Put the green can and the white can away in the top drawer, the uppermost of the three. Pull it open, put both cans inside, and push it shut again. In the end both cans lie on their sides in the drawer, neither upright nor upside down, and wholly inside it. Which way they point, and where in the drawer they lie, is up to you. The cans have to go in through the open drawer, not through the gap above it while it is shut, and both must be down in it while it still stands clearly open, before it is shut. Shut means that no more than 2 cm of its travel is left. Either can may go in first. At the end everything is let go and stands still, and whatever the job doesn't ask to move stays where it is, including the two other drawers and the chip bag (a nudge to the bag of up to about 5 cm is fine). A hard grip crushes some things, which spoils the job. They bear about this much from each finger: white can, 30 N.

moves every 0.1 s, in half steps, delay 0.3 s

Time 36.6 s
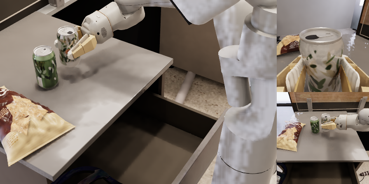C539 R445672512423521440561499421061e569627498

R563492463502510486500
R561492461502510483500
R563496460501512482500
R561494459504512481500
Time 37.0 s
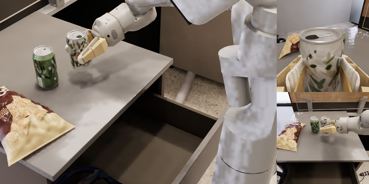C539 R454672505422528445556494417061e579622491

R539494473504508490500
R537492472501508490500
R551504463501512482500
R560498460504512481500
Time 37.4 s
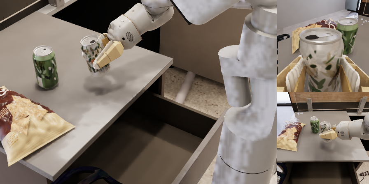C539 R466671498422540452548488413061e593618480

R561496459502512480500
R563496460502514480500
R563496460504512481500
R563498460502512480500
